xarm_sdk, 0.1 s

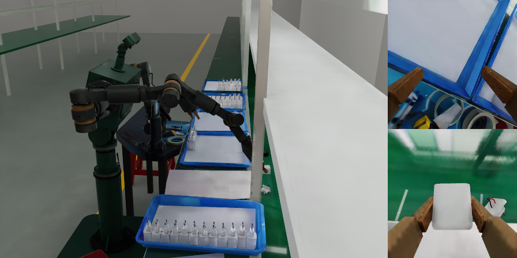R 734 -208 64, 59 2 -81, 6 -100 2, 39. L 356 431 81, 50 3 -86, 51 -82 27, 72. Camera 591 -1836 836, -10 93 -34, 99 11 0
right.set_servo_cartesian([734.0, -207.8, 63.8, 178.8, -36.3, 4.2])
right.set_gripper_position(455)
left.set_servo_cartesian([356.3, 430.7, 80.6, 162.9, -25.3, 39.2])
left.set_gripper_position(850)

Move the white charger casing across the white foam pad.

right.set_servo_cartesian([732.3, -209.0, 64.4, 174.5, -39.4, 11.9])
right.set_gripper_position(330)
left.set_servo_cartesian([356.2, 430.9, 80.5, 162.9, -25.3, 39.2])
